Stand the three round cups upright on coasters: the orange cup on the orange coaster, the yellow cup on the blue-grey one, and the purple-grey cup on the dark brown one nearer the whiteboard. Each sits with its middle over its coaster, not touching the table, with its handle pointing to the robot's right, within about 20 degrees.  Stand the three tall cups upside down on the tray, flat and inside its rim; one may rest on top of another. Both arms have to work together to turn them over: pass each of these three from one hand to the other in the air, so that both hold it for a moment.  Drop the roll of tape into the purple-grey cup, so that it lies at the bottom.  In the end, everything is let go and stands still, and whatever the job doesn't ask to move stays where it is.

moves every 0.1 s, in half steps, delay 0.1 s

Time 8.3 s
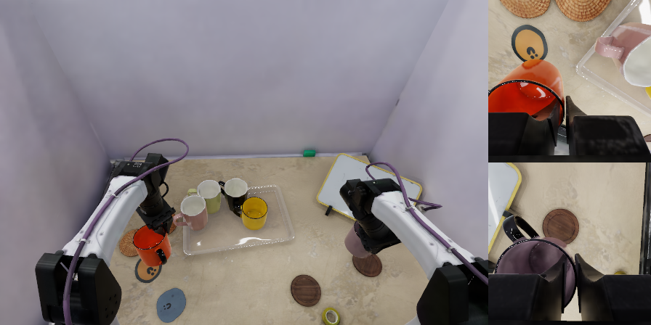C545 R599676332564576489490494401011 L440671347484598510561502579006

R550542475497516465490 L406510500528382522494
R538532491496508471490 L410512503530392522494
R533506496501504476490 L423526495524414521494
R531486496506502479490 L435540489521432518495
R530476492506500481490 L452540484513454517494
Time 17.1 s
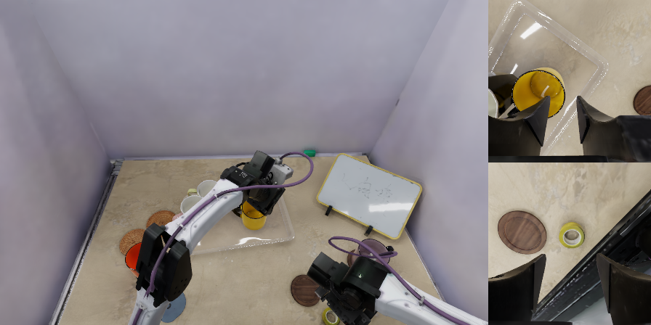C545 R564690302527594521562500422071 L520676373545581537568495427036

R501578496 L497588495486500511500
R496570499 L497596493483500513500
R491550506503500505500 L497576495488500510500
R493542505505500505500 L497556495491500506500
R495528503 L496532497495500505500
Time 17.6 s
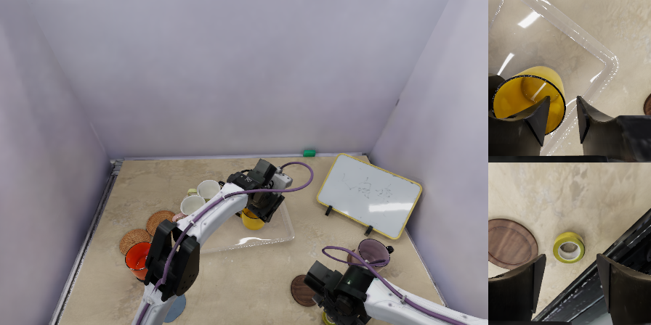C545 R564700301528594520563498422071 L520689373541586531569494428036

R500522500 L496522497
R500514500 L496520497
R502514498 L496520497
R505514495498500498460 L496520497497500504464
R505514493498500498460 L496520497497500504464
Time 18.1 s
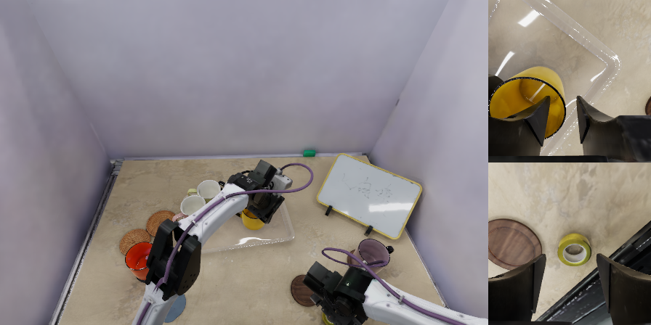C545 R564702302526594522563500422061 L520690373540586531569494428024

R505512493498500498460 L496518497497500504476
R505510495498500498460 L496518497497500504495
R515496487497500495460 L493504484495498503495
R523484478493500493460 L489488473493498505495
R518454483493496495490 L486460458493494505495
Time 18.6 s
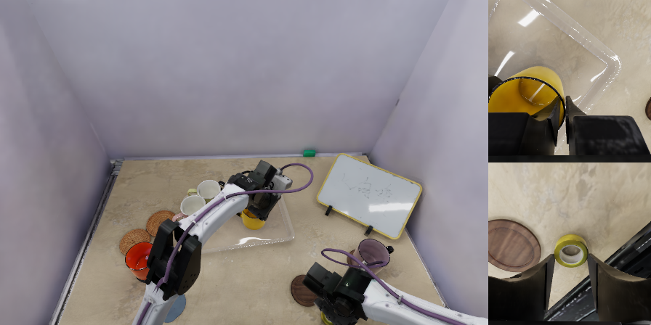C545 R564702301527594521563500422046 L520690373540586531569493428006

R510426490494490499490 L484430446491492506495
R511408518497490506490 L473382440491474502495
R516404544498490512490 L461336439494458497495
R554418570500494512490 L430336431493430495495
R579428587502492513490 L407340433497410493495
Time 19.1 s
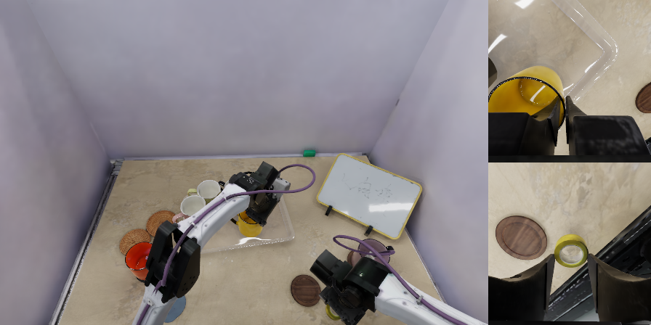C545 R567690306524595520563500422046 L516686364532591526579490439006

R594428602508480510490 L381370424497392495495
R593424616519464508490 L362412414492382500495
R593422628527444499490 L354448412493376505495
R596424633531434490490 L347468417495370507495
R591426628532430482490 L343468416504368509495
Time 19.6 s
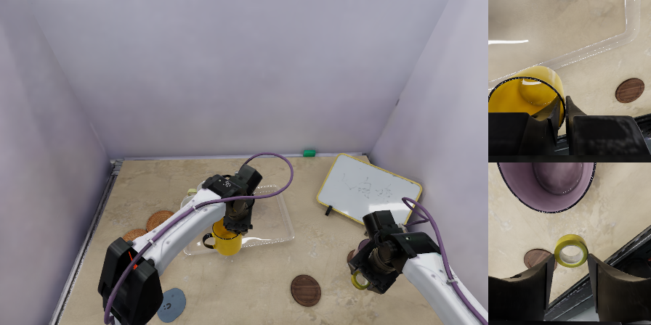C545 R588680323519595524567505426046 L495676347509595531600491499006

R587426625533432478490 L341462416512368511495
R571448608527442479490 L340460413522370512495
R559466593522454482490 L338464413526372513495
R536488564513468488490 L345480419529384516495
R523496547507478493490 L352494424529394518495
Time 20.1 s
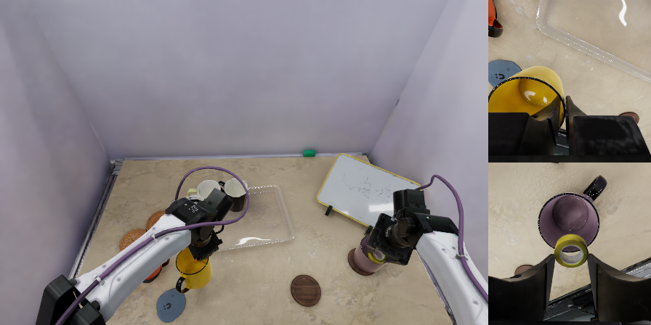C545 R601678336517592534586502450046 L469675330480593531575494566006

R515488540511488496490 L378520437523418519495
R511480535513494496490 L398540447517438520495
R512478533515496499490 L426538463511460518495
R512478531515498499490 L449528478509476516495
R510478531515500499490 L468502498512486511495
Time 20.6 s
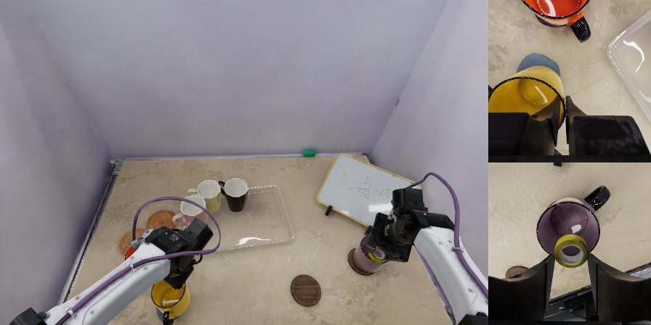C545 R601679337516593533589501454046 L454685318462589524548497588006

R510478531513500498490 L475486505513492509495
R509478528513500498490 L477480504510496510495
R506480522511500498490 L474478499508496510495
R504484513508500500490 L472480497506496511495
R501490504 L473480495506498511495
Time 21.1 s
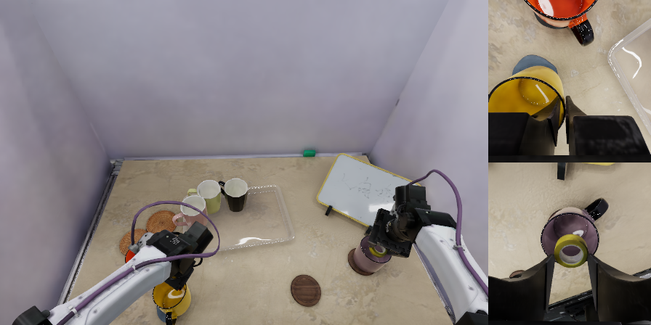C545 R602677341517591538589502454046 L455686320462589526545493589006

R500494500 L475482493504498511495
R500496498 L479486492500498508495
R498496498 L485492491499500506495
L491498494
hold
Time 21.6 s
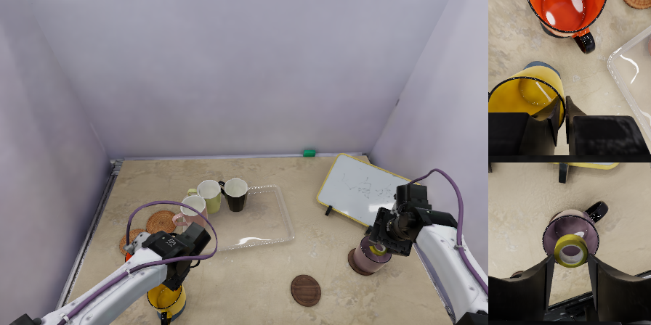C545 R603677342517591539589503454046 L451684319458586528545493589006

hold
hold
hold
hold
hold
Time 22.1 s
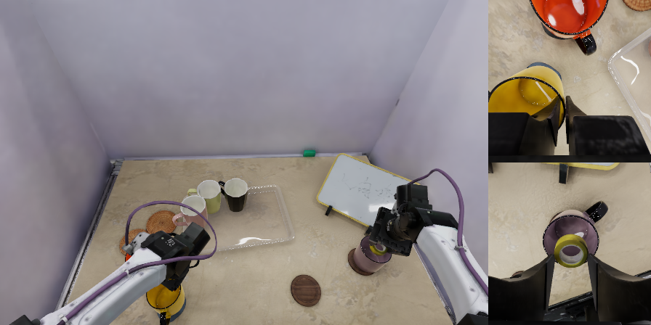C545 R603676342517590539589503454046 L451683319458586528544493589006

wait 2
R500510502496500501490 L502512500
R498518508494498501490 L500524500
R498536508487498502490 L500534500
R499558506479498504490 L503536505
R499562504479500504490 L508528510
R499556504481500502490 L510522512
